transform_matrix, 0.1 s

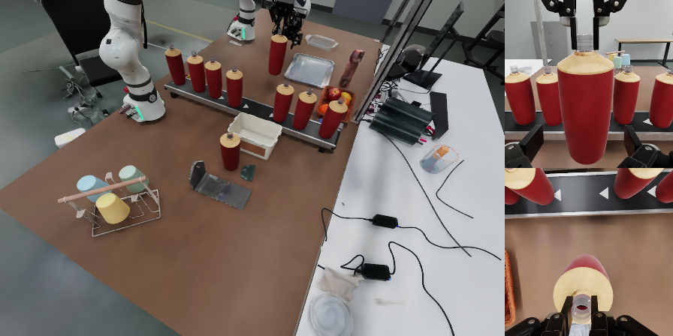R 484 -75 367, 0 0 -100, -100 -3 0, 23. L 482 -2 277, 2 -97 -26, -100 -3 0, 88. Camera 835 -1113 772, -22 55 -81, 89 45 6
right matrix: 0.029 -1.000 -0.002 0.484 -1.000 -0.029 -0.005 -0.075 0.005 0.002 -1.000 0.367; gripper: 0.023
left matrix: 0.007 -1.000 0.025 0.482 -0.258 -0.026 -0.966 -0.002 0.966 0.000 -0.258 0.277; gripper: 0.088

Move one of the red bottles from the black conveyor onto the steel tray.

right matrix: 0.032 -0.999 -0.005 0.484 -0.999 -0.032 -0.001 -0.072 0.001 0.005 -1.000 0.369; gripper: 0.000
left matrix: 0.007 -1.000 0.025 0.482 -0.259 -0.027 -0.966 -0.002 0.966 0.001 -0.259 0.277
